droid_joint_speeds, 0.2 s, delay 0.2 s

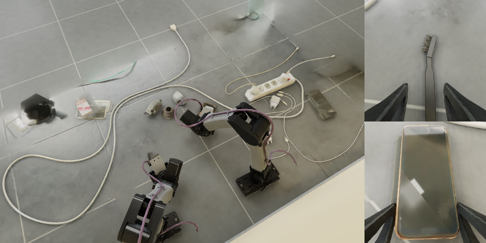R joints 28 112 57 -22 35 68, 362 -167 26, 44 -42 -79, -69 -72 0, 76. L joints -44 78 16 3 -34 -42, 238 150 38, 69 11 -72, 13 -99 -3, 45. Camera -93 178 1090, 43 -20 -88, -43 -90 0

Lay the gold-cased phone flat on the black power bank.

[0.00, 0.00, -0.01, 0.00, 0.00, 0.01, 0.62, 0.00, 0.00, 0.00, 0.00, 0.00, 0.00, 0.50]
